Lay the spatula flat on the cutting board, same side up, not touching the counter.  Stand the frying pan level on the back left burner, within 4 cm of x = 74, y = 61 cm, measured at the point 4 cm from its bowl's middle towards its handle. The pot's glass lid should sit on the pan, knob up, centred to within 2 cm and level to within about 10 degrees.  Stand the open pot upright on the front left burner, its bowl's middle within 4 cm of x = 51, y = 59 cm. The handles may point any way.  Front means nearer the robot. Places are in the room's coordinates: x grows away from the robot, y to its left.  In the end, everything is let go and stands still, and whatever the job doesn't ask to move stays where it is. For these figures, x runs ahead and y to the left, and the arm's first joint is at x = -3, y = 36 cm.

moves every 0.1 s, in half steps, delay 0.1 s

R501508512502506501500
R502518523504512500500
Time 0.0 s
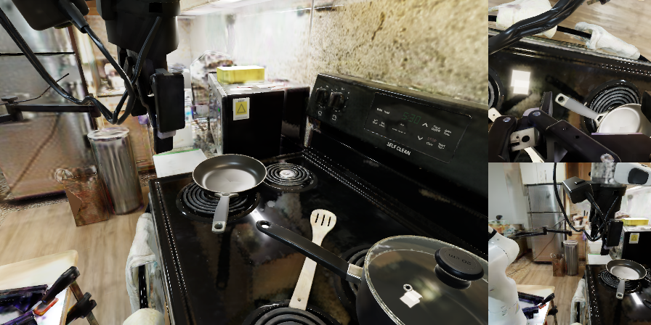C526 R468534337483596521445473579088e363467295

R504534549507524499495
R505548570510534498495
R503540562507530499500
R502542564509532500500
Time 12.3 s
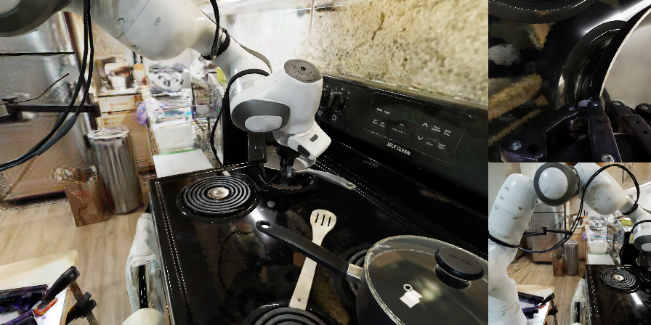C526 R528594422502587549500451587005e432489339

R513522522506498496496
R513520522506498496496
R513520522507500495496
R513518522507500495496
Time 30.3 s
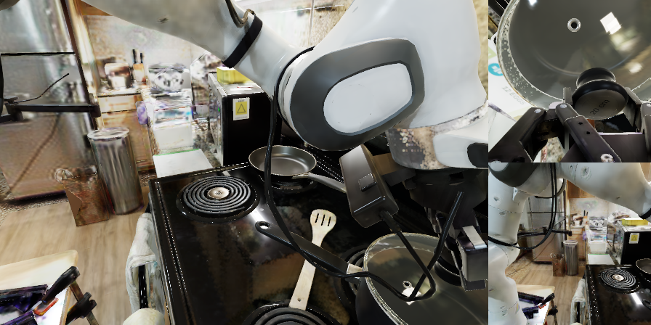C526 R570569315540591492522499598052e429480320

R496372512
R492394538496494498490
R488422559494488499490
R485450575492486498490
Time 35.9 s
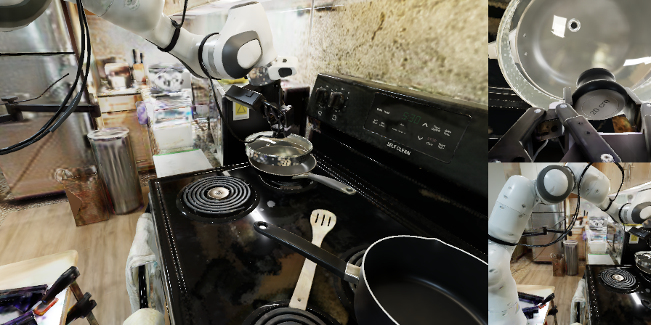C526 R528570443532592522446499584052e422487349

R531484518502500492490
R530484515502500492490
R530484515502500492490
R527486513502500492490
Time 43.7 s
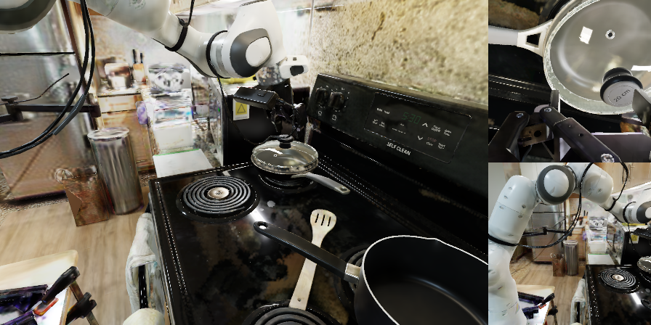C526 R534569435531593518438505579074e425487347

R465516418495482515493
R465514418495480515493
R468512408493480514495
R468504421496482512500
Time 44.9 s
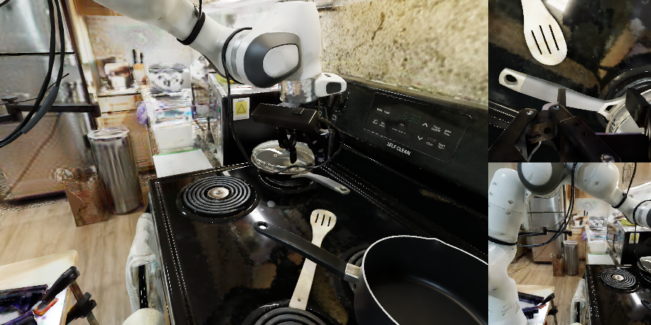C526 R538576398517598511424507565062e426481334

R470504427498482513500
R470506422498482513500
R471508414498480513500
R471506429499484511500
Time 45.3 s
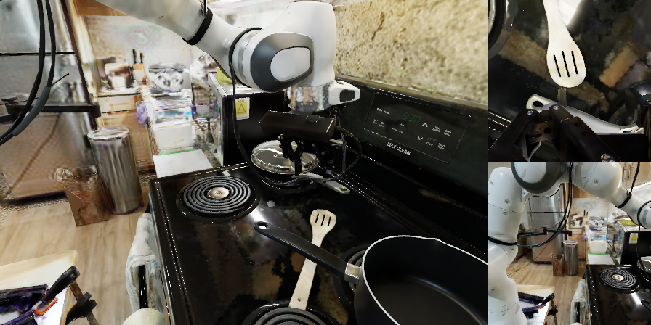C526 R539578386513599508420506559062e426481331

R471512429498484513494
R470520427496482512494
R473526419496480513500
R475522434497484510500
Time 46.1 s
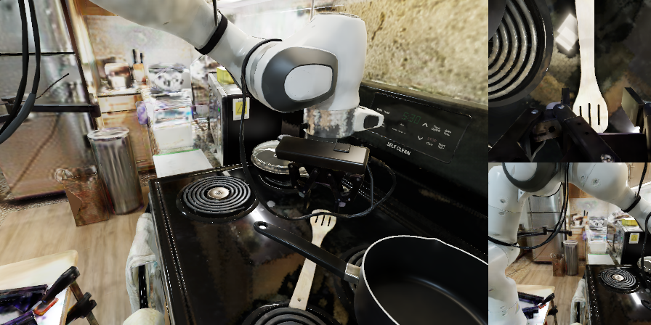C526 R540585365505600503413504549056e428481326

R482532464498486508500
R484522474499488506500
R483518480499490506500
R481516484499492506500
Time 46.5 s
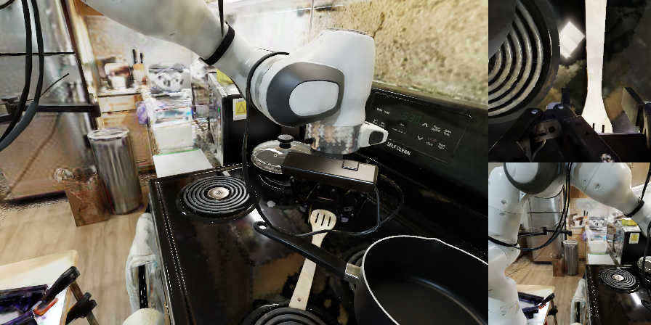C526 R540590361503600501411502545056e430482326

R481516484499492506500
R484516483497490505500
R484516483497490505500
R485516481497490505500
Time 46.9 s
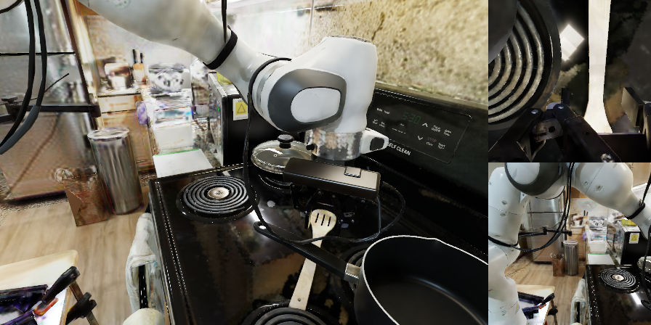C526 R539593359502600500410501543056e431483326

R486512484498492504500
R485508486498494504500
R485504490499494502500
R486502493501494503500
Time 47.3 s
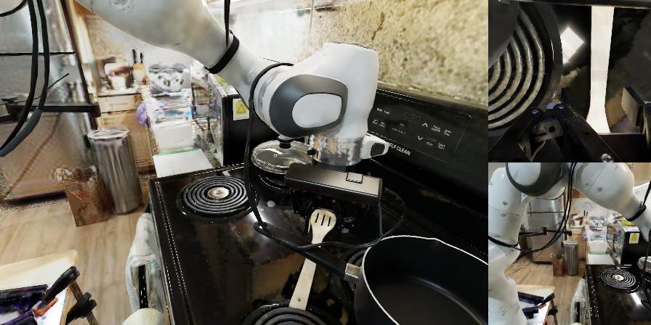C526 R539594358501600500409501542056e432483326

R486500493501494503500
R486500493501494503500
R486500493
R486500497
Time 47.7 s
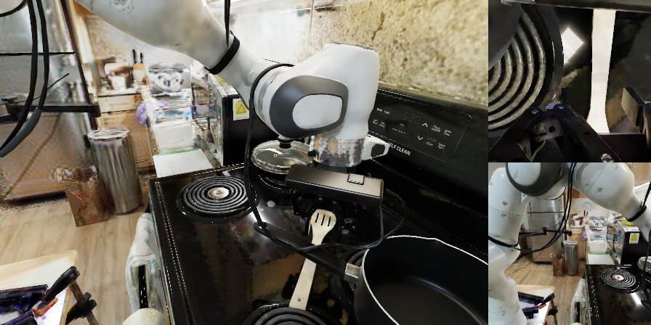C526 R539595357500600500409501541056e432483326

R487496500
R490494502
R492492503
R495492502
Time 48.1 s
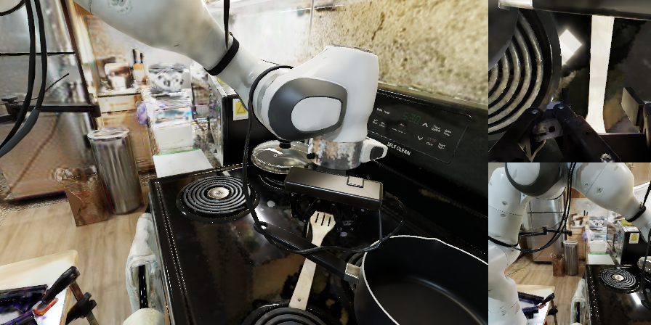C526 R538595357500600500408500540056e432483325

R496496500
R497498501
hold
hold
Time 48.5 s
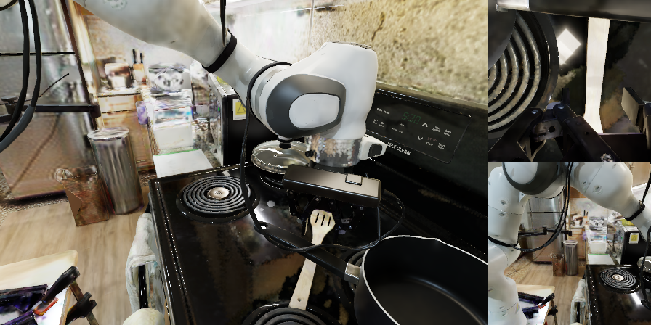C526 R537594357500600500408500540056e431482325

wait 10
R500514504
R496524507
R496536509
R497544510500502500500
R504548509
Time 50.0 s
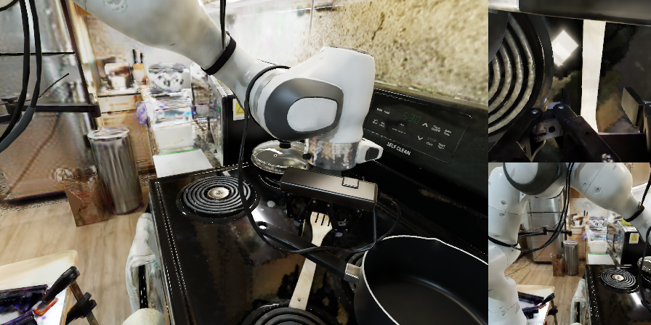C526 R535596357498600500408498539056e431482325

R509548509
R512544508501504494500
R512538508501504494500
R512532508501504494500
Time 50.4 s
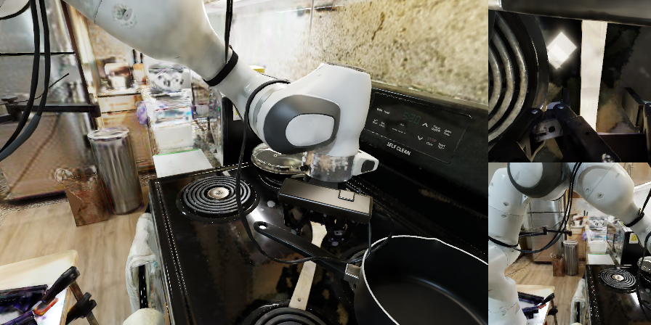C526 R535602357497600499408498539056e433484326

R511528510501504494500
R511524510500504496500
R511522510
R512518508
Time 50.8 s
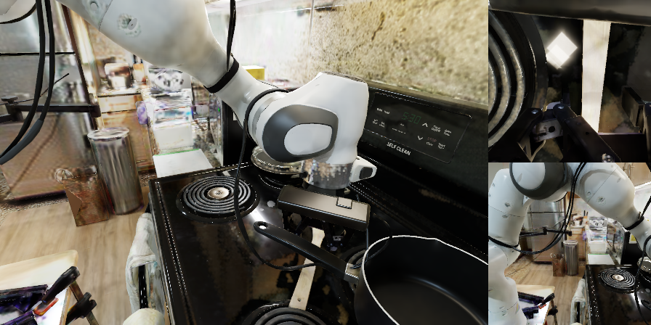C526 R535605357497600499408498540056e434485326

R513514509501502494500
R513512509501502494460
R513510509501502494460
R512510508501502494460
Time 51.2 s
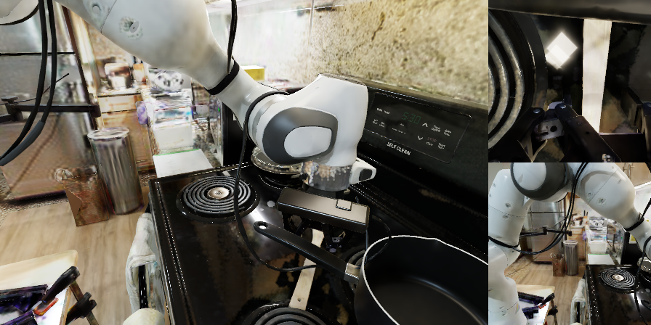C526 R535606357497600499408498540049e434485326

R512510508500502496460
R508510506502502496466
R504508504501502498476
R504508502500502500477
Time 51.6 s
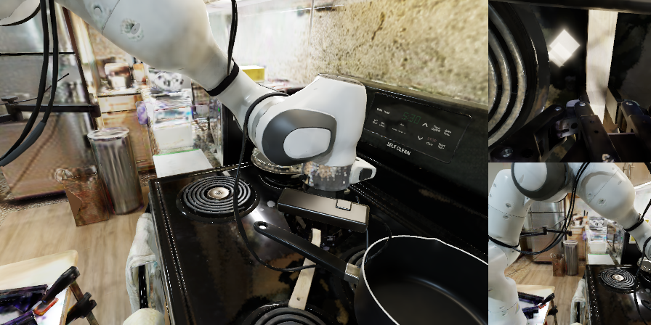C526 R536606358499600500408500540024e434485326

R500508500500502500477
R500508500
R500508500
R500508500
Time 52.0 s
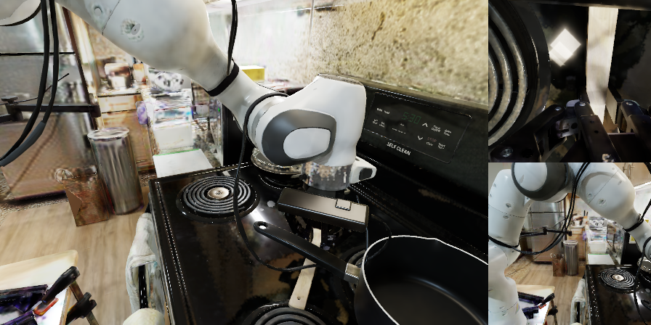C526 R536606358500600500409500541024e434485327

R500508500
R500496500
R500484500
R500464500
R500444500
R499434497
R498426495
R493438492
R491450491
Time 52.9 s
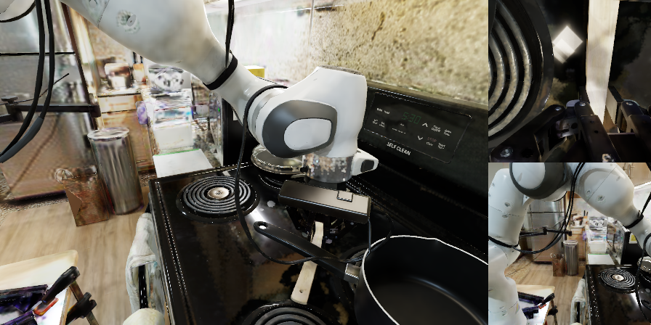C526 R537602359501600501409501541024e433484326

R490462493
R490470493
R490470493
R491470491
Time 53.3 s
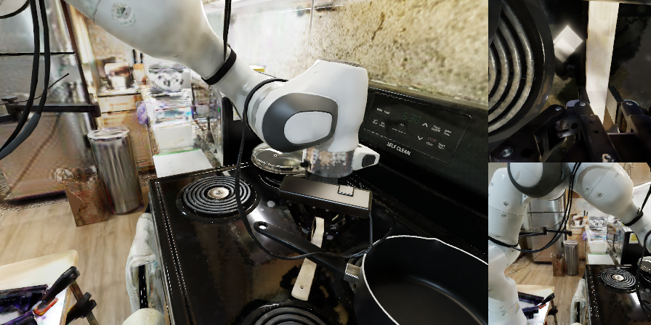C526 R537600359501600501409501541024e432484326

R493472492
R496480496
R496490498
hold
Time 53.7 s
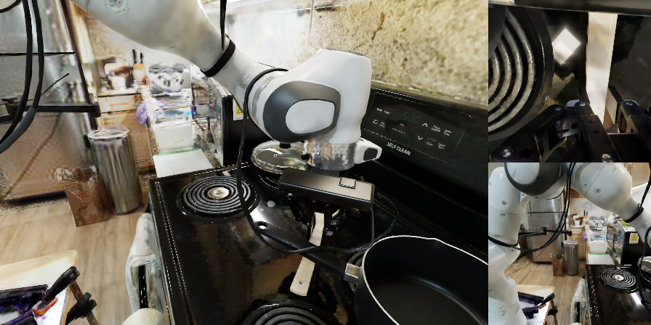C526 R536596358500600500409500541024e431482326

R500504500
R502506501
R503504499
R503504499
R502504501
R502504501
R502504501
R502504501
R502504501
hold
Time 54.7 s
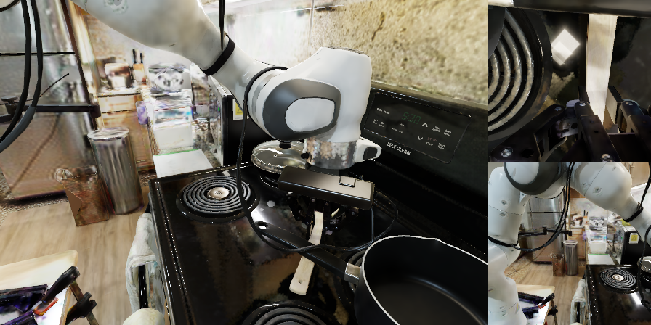C526 R536596358499600500409500541024e431482326

hold
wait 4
R484500505500492500490
R462498510500484500490
R434498516500476500490
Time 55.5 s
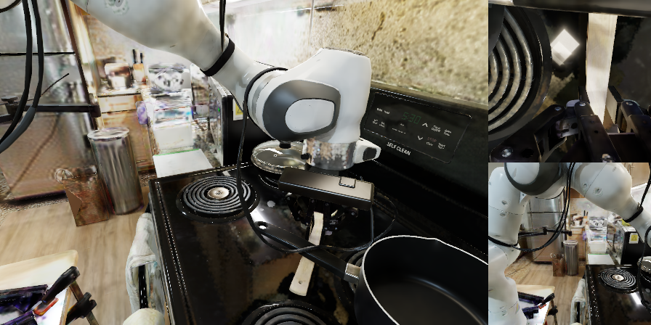C526 R536596358499600500408499539024e431482326

R408496519501470498490
R393490518502468496490
R385486516502466496490
R381484514500466496490
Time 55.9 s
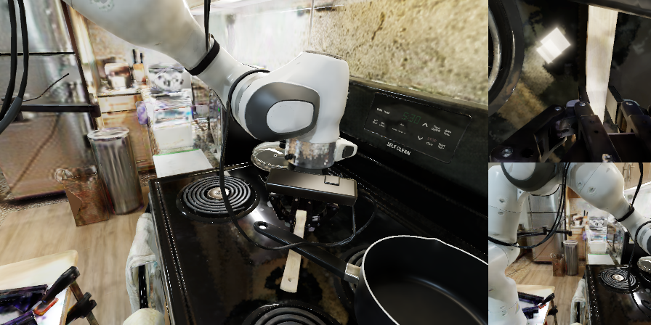C526 R526598363498600500403498526024e426479326

R379484513500464496490
R406486504498474495490
R411488512498476495490
R414488520498476495490
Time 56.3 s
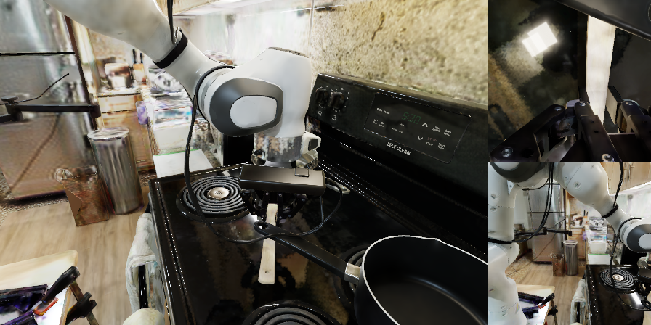C526 R513597367497600501401497511024e418474324

R407490529498474495490
R428490520497480492490
R432488529497486492490
R435488537497490492490
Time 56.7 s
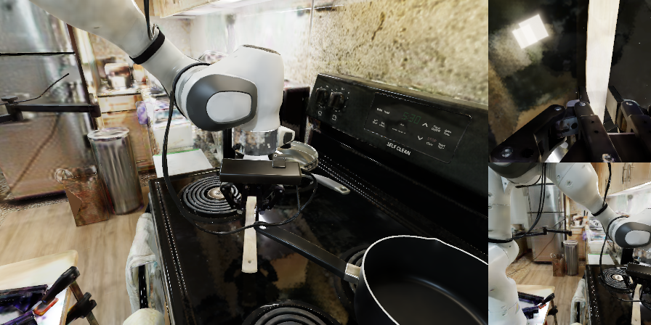C526 R502596373497600501400497501024e413471324

R431486548496492494490
R441488537496496494490
R443488543496498494490
R444488546496498494490
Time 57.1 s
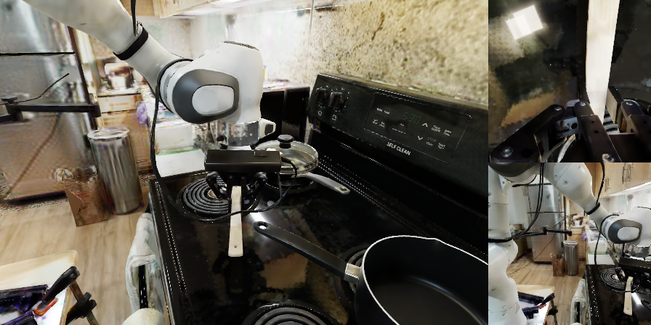C526 R494595382497600501400497496024e409470325

R441488555496498494490
R450490542496498494490
R449490544495498493490
R449488548495498493490
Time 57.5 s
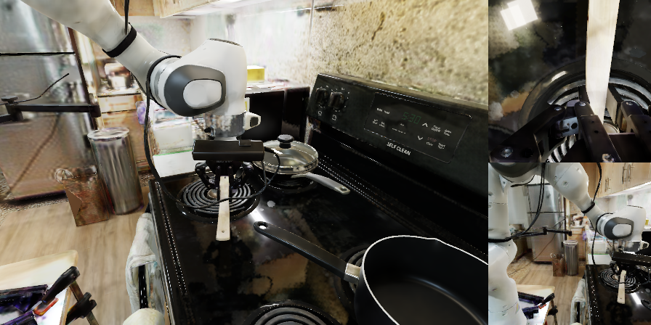C526 R487594392497600502400497494024e407470326

R445488555495498493490
R455488545496500494490
R460486549496500494490
R462486553496498494490
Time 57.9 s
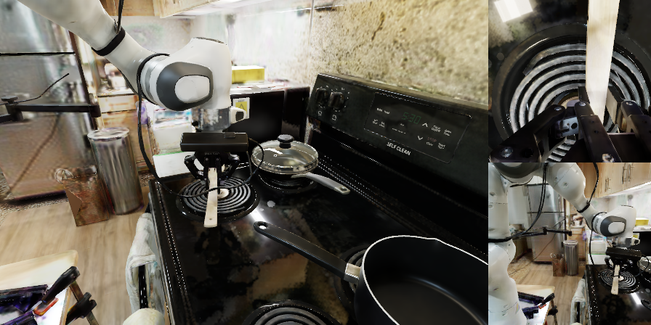C526 R479594401497600502400497492024e406470328

R457486563495498493490
R465490552495498493490
R465496556494498495490
R466500559495498497490
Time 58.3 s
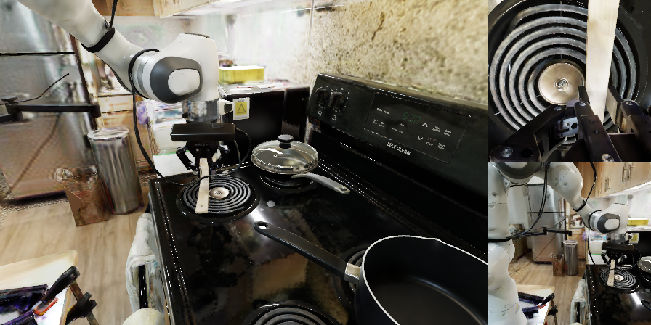C526 R473592411498600502400498491024e404470330

R463502569495498497490
R472502555493500496490
R472502560493500496490
R471502566493500496490
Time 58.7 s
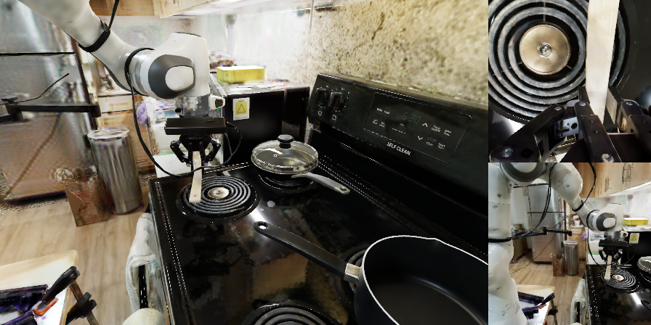C526 R467591421498600503401499489024e405471333

R467502575493500496490
R474502561493502496490
R475504563493502496490
R478504567495502497490
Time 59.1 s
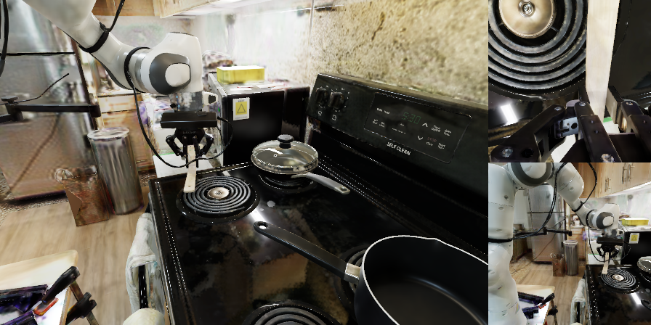C526 R461592432498600502401499488024e407473338

R475504577495502497490
R479504563495502497490
R478506567494500495490
R478506572494500495490
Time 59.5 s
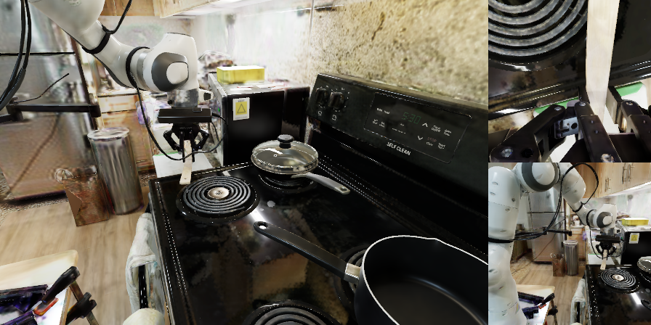C526 R457592443498600502401498488024e408477344

R475506581494500495490
R482506567495502497490
R482506572495502497490
R483506574496502496490
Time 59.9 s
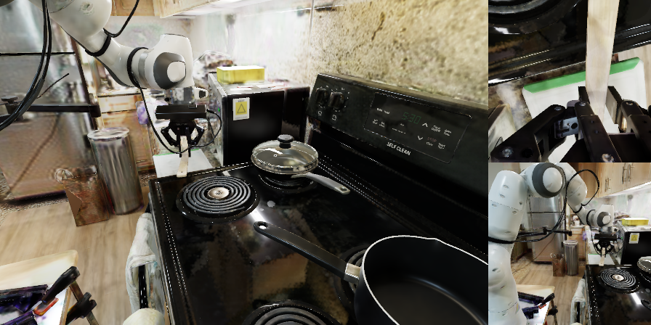C526 R452593453498600502401498487024e410481350

R480506584496502496490
R483504570496502496490
R481506573496502496490
R481506578496502496490
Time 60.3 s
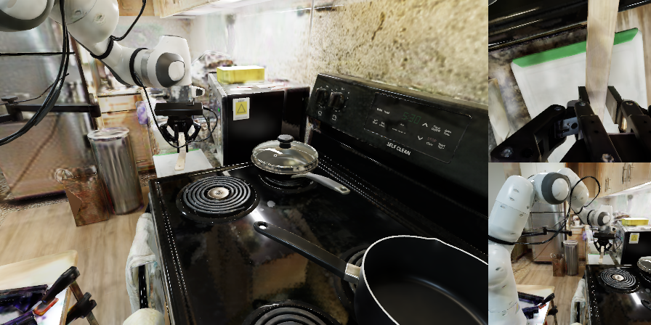C526 R447594464498600502401498487024e411487357

R479504586496502496490
R485504571496502496490
R487518572496502494490
R488532572496502494490
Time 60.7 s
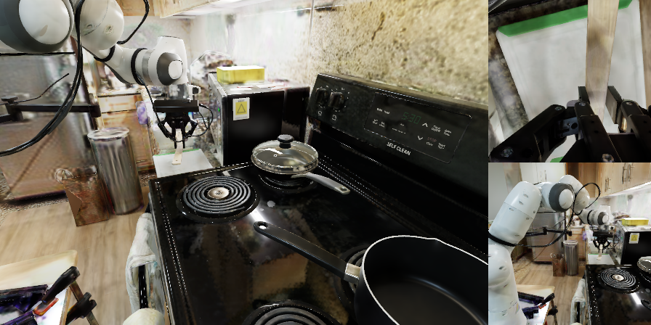C526 R442595475497600501401498486024e411494364

R487544579496502494490
R495534560496504494490
R505548538496504494490
R500500500500500500490
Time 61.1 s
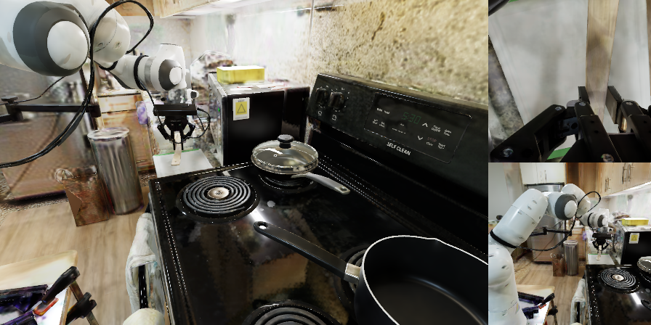C526 R439601483497600501401497485024e411501370

R500500500
R501492494
R501490494
R514496498501500498525
